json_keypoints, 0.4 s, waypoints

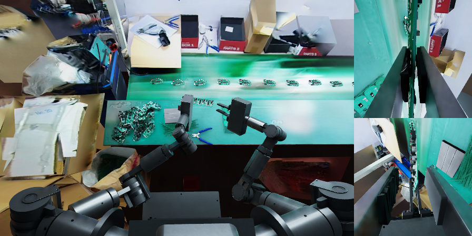R 551 -195 238, 64 60 -47, -63 6 -77, 27. L 605 -53 201, 80 -26 -55, 56 -3 83, 6. Camera 16 39 1266, 42 -1 -91, -2 -100 0
{"right": {"points": [473.8, -267.1, 294.9, 565.5, -196.1, 256.2, 536.0, -193.2, 220.0]}, "left": {"points": [509.9, -21.6, 266.6, 612.7, -53.7, 212.1, 598.0, -52.8, 190.1]}}

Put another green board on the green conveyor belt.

{"right": {"points": [488.1, -253.6, 282.4, 579.3, -182.7, 242.7, 550.5, -180.3, 207.2]}, "left": {"points": [509.9, -21.5, 266.4, 611.0, -53.5, 209.4, 599.8, -52.8, 192.8]}}
